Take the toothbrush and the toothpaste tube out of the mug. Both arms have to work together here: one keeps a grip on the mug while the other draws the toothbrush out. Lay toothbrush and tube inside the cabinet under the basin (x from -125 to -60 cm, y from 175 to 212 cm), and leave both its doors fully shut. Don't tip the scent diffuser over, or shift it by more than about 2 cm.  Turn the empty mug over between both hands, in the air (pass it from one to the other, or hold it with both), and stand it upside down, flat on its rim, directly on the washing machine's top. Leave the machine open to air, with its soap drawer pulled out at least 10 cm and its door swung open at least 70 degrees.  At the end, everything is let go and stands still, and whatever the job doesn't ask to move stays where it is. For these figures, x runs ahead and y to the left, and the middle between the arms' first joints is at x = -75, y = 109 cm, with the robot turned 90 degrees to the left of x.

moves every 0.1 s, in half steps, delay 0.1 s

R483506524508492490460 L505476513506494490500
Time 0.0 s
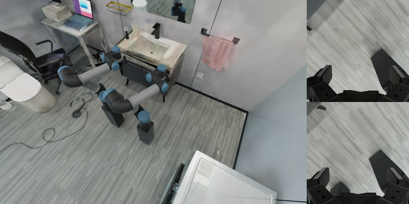C558 R515799477498600497534498406085 L408797536500600498531498405085

R466510550514482481460 L507450525511486483500
R436520592527466465460 L514406548522474469500
R409528628537454451490 L520370565530464457500
R390534655545444441460 L525342580538458447500
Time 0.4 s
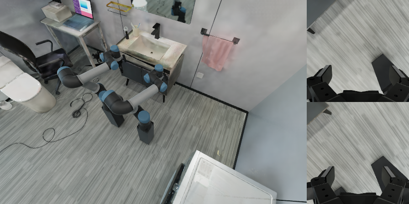C558 R512800483506600502540500408063 L410791539506600502535500406085

R375536670552438436460 L527324588540454440500
R366538678554436435460 L526314593544452437500
R363540681556436435460 L525308595543450435500
R363548679556444437468 L526310601546448437500
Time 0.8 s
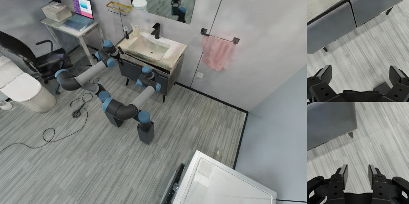C558 R499804503528592526562503422025 L413772549527594521552504415085

R363554679557450441483 L529312606546448437500
R364564677558460445494 L534326622547446443500
R368570674557468451495 L542338636548444447500
R369578671558474455500 L549362653549442453500
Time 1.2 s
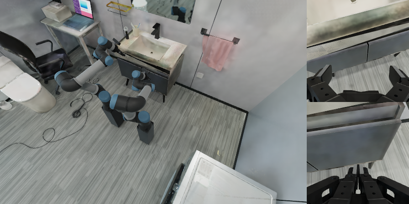C558 R484809526541574554578502438002 L417750562542578546570504429085

R373584669558478457500 L556382666548440459500
R379584661555482462500 L559404667546442466500
R387580651554484464499 L560420663543444470500
R405570627545488470499 L551438640536454476500
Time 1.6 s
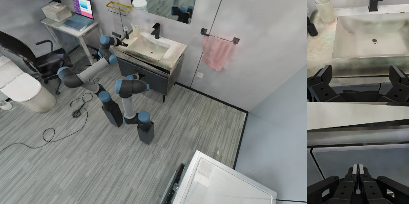C558 R469818548546550573584501446002 L424734582540559570586503449085

R420560605538490476499 L544452617529462482500
R445544569525492482499 L531470579520474488500
R466532542514496489499 L521482549512484491500
R482520520507498492499 L512492526507490494500
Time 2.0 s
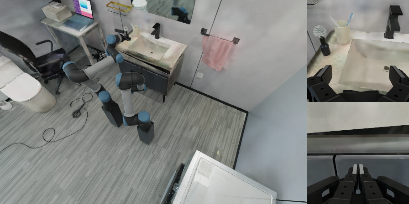C558 R459824562547532582587501450002 L429728596532546583593501464085

R491512508 L507498513
R495508503 L506500507
R498506500 L503502503
R498506500 L502502502
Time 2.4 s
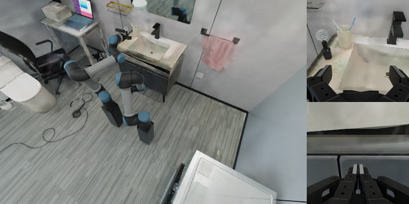C558 R458826563547529583587500451002 L430727599530543585594500467085

hold
hold
hold
hold
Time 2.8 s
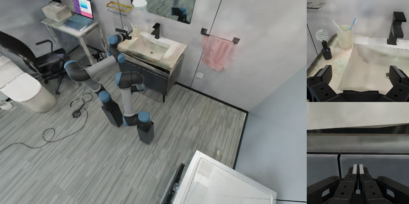C558 R457826563547529583587499451002 L430727599530543585595499467085

hold
R507502513 L505506525498494500460
R512506526 L509512553496484501460
R523514548502500500499 L519522600496470501460
R531520567 L524530640494458501460
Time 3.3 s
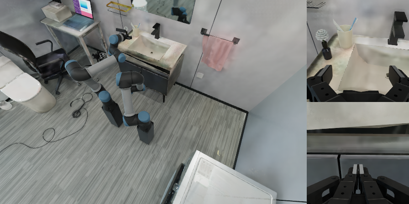C558 R458827565547529583587499451002 L431728601528544585595499469077

R537520576 L528536670494448499464
R537518578504500499499 L532540687492444500478
R536514572 L532542696492440500489
R535510566 L533544700492438500491
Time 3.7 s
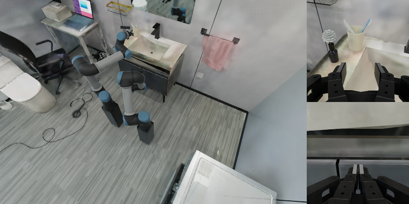C558 R461829573547528583587500451002 L435731620511546588599499488039

R533506558 L533544702492438500500
R532504554 L533544702494438499500
R529504549 L531544702494438499500
R528504545 L531546702494438499500
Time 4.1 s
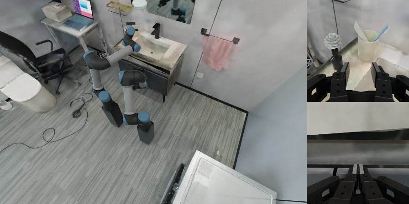C558 R466830581547527584587500451002 L440737647486550586599498517034

R523504538 L526548699494440501500
R519502531 L523552693492442502500
R515502521 L505558667494456501500
R509502514 L487562638496468501500
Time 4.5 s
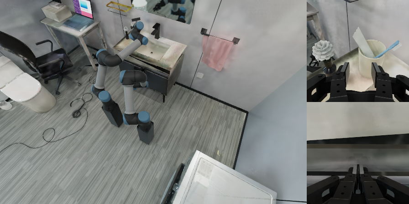C558 R468830585547527584587500451002 L444741668469552579593499537034

R506502509 L475560604498482500500
R505502505 L471554576498490500500
R503502503 L476538550
R502500502 L482526530
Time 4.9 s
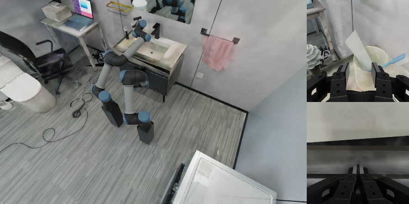C558 R468830586547527584587500451002 L443748681461553575589500546034

L488516519
L492510510
L493506508
L495504505
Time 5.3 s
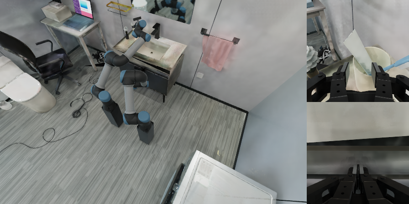C558 R469830586547527584587500451002 L442750684460553575588500547034

L495502505
L497502503
hold
hold
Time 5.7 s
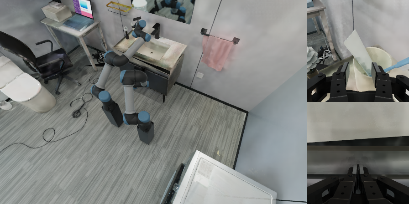C558 R469830586547527584587500451002 L441750684460553575588500547034

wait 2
R500502500
R500504500
R500504500
R500506500
R500508500
R500510500
R500510500
R500510500
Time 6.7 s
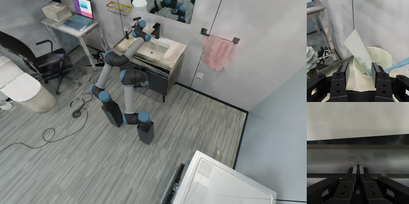C558 R469831586547527584587500451002 L441750684460553574588500547034

R500510500
R500510500
R500510500
R500510500
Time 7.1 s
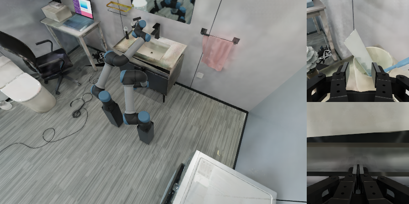C558 R469832586547527584587500451002 L441751684460553574588500547034

R500500500
hold
hold
R500498500
hold
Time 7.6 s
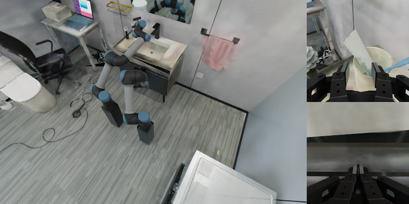C558 R469832586547527584587500451002 L441750684460553575588500547034

hold
hold
R500500498
hold
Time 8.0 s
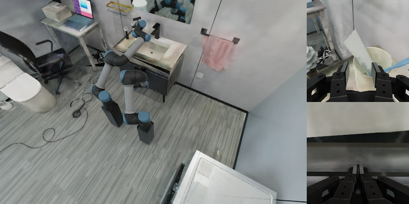C558 R469832586547527584587500451002 L441750684460553575588500547034

R500502498
R500502500
R500504500
R499506496
R496506493
R493508485
R490510480
R486510472
R482510465
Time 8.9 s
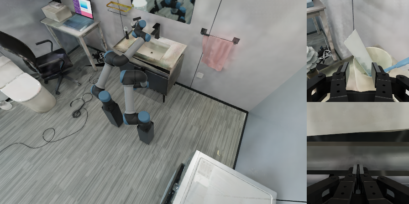C558 R468832584547527584587500451002 L441750684460553575588500547034

R485510468
R484510465
R484510465
R484510465
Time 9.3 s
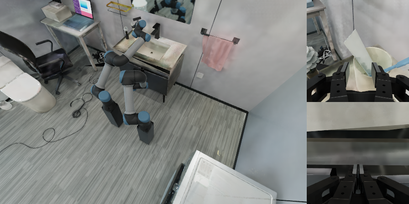C558 R466832581547527584587500451002 L441750684460553575588500547034

R490510472
R490510472
R492512473
R492512473
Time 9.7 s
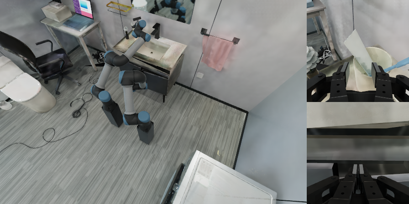C558 R464832577547527584587500451002 L441750684460553575588500547034

R492512473
R493512475
R495512477
R495512478
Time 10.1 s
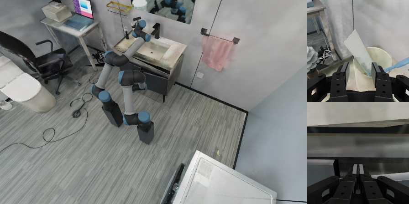C558 R463832575547526584587500451002 L441750684460553575588500547034

R498504482
R499496488
R502484491
R501472496
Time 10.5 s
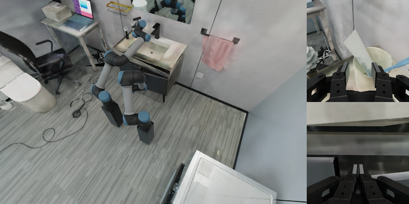C558 R462832573547527584587500451002 L441750684460553575588500547034

R501474496
R500482498
R500492498
hold
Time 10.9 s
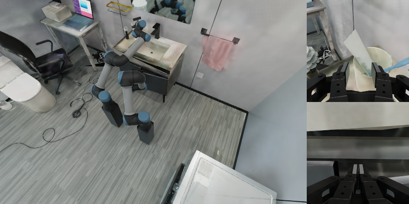C558 R463828573547527584587499451002 L441750684460553575588500547034

R500500500
hold
hold
hold
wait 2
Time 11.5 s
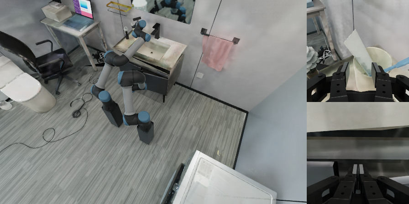C558 R463828572547527584587500451002 L441750684460553575588500547034

hold
hold
R501500504492494500499 L495508507500498500500
R500502508486490503499 L492518512500494500500
R501504516475482507499 L484530522500492500500
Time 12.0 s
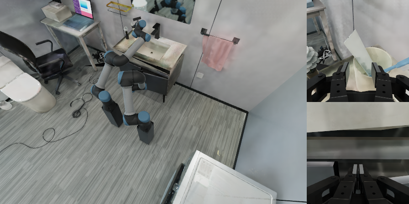C558 R462828573547528584587500451002 L441750684460553575588500547034

R503508522468476511499 L478544531500490500500
R503510524460472513499 L475548538500492500500
R505510525456468514499 L474550542
R505512525452466514499 L476546542
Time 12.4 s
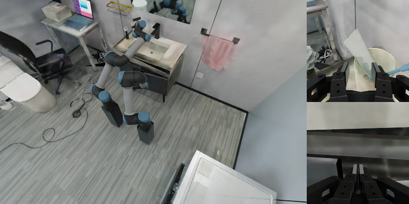C558 R462829575538540583591498459002 L439753687458553574587499550034

R505514525452466516499 L476542540
R504520520456470516499 L481536535
R505522515464472512499 L484532530
R504522509472478510499 L488524521
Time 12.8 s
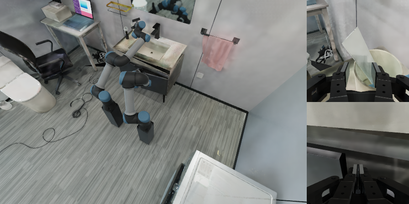C558 R463831578524558578596498472002 L437757691457553573586499551034

R504520507479482507499 L491520514
R503514505487488505499 L494516510
R503508503492492502499 L495512507
R503502503 L497512507
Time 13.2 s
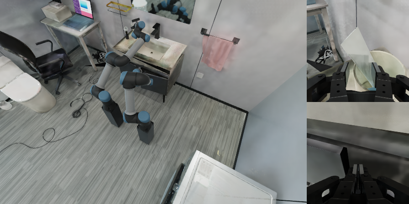C558 R463834579516566573598499479002 L436758693457553573586499551034

R503498503 L499512504
R503496503 L499512504
R502496502 L498508502
R502496502 L500506502
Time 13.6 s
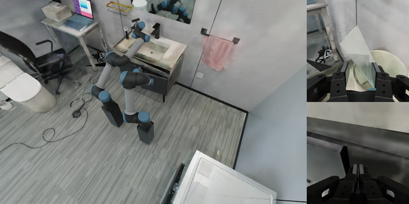C558 R463835579515567573598500481002 L435759693457553573586499551034

hold
hold
hold
hold
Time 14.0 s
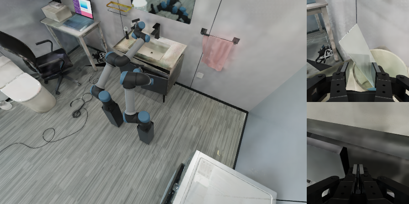C558 R463834579515567573598499481002 L435760694457553573586500551034

hold
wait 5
R495504487494500501499 L500498498500500500466
R492508473488500503499 L500498498500500500466
R484516436471498506499 L500498498500500500466
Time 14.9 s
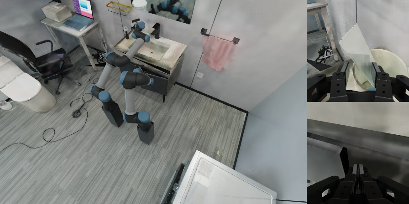C558 R463834579515567572598499481002 L435760694457553573586500551034

R477522401453496508499 L500498500500500500467
R474526360435492512499 L500496500500500500481
R473526328419490513499 L500498500500500500487
R481524306411488513499 L505492493500500500487
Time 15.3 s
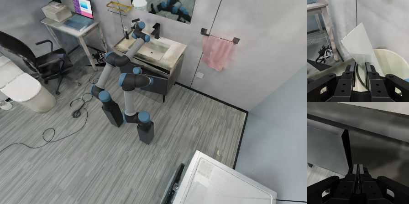C558 R461836567511581558599499483002 L435760694457553573586500551013

R488522294404484512499 L508486488500500500487
R501516287412480511499 L517474474
R511512285420476509499 L524460460
R522506289442472506499 L539450434
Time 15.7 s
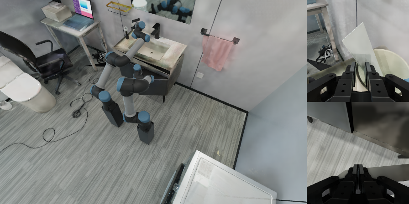C558 R460838546505596528599498489002 L436759692457553573586500551013

R531504291462470504499 L551442411
R542504295478468503499 L555442384500506500490
R553504298490468500499 L554444362500512500490
R565504306494468501499 L535454339500528500490
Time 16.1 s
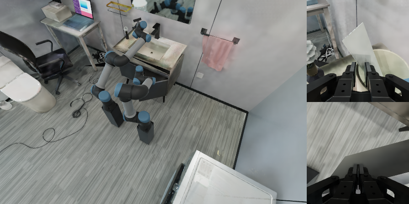C558 R464838522501599510600499501002 L442753683457554573586500551013

R576504310496468501499 L515462321500542500490
R588506319498468500499 L493470307498556498490
R598506326498466500499 L479478298498566498490
R605506340498468500499 L470482294498570498490
